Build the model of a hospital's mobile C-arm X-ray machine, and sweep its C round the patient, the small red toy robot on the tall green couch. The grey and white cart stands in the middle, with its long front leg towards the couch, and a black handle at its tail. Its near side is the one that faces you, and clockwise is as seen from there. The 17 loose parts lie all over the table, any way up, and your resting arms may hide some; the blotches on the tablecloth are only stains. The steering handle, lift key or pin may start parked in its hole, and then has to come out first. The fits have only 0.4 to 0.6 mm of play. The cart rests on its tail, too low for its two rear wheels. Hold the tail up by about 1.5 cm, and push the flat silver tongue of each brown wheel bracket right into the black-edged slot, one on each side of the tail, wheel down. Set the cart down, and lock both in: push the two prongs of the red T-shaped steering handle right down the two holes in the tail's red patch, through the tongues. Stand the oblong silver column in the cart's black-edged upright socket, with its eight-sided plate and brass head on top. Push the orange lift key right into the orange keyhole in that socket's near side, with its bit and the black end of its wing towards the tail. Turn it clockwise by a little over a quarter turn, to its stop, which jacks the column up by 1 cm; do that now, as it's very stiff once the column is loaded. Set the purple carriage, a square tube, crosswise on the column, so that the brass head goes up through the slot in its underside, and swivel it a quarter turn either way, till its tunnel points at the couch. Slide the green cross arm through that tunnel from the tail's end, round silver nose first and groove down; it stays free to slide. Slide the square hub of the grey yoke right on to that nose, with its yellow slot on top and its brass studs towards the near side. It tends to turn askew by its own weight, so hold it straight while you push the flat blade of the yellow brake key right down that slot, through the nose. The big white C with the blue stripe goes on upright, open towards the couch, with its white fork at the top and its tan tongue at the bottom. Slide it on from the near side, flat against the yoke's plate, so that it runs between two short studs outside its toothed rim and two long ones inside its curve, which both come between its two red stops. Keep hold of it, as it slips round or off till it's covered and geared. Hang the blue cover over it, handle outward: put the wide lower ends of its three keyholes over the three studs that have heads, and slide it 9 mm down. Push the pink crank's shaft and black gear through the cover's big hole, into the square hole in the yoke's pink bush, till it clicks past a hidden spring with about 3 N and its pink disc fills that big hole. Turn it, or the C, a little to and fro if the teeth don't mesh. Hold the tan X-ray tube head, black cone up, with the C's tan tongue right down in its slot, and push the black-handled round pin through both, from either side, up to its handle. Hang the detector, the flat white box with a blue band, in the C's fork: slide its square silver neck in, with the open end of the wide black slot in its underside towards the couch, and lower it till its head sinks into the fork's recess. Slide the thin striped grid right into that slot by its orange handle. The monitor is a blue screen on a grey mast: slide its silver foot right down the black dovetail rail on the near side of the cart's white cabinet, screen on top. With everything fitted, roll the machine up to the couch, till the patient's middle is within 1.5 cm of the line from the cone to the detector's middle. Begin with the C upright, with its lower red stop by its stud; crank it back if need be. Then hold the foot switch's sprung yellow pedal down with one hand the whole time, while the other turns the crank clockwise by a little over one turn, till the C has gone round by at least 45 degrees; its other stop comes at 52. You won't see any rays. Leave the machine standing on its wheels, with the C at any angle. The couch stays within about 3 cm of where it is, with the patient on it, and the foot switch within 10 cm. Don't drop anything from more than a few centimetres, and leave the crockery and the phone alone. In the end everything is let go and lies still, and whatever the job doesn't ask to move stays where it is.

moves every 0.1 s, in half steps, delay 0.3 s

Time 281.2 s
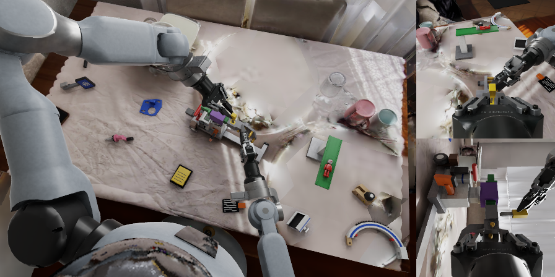C570 R525718342482498598502400499029e552701180 L518704344562571465449503414013e409595336

L500506500
L500506500
L500506500
L499506503
L499508503
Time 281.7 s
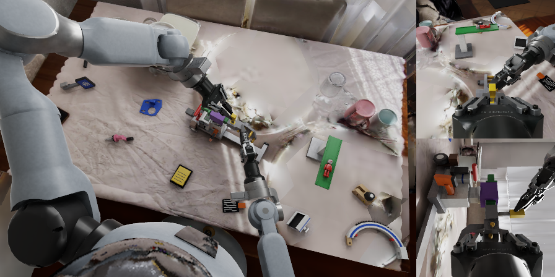C570 R525718342482498598502400499029e552701180 L518706344561571465449503414013e409596336

L501510502498502501490
L499514503
L499516503496502502490
L500516500
L501518502
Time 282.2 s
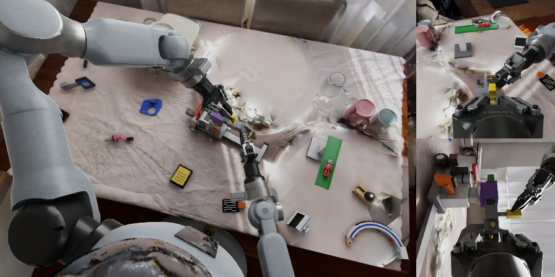C570 R525718342482498598502400499029e552701180 L518708344561571464448502415013e410597337

L500512500
L500512500
L500512500
L500510500
L500508500
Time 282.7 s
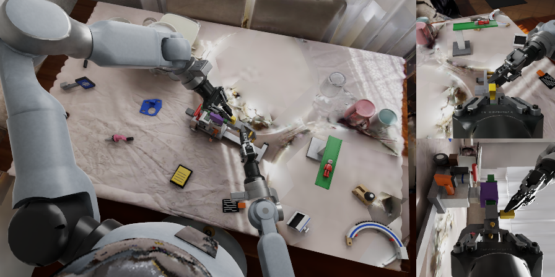C570 R525718342482498598502400499029e552701180 L518711344561570463447501415013e412599338

L500506500
L500504500
L500504500
L499504498
L499504498
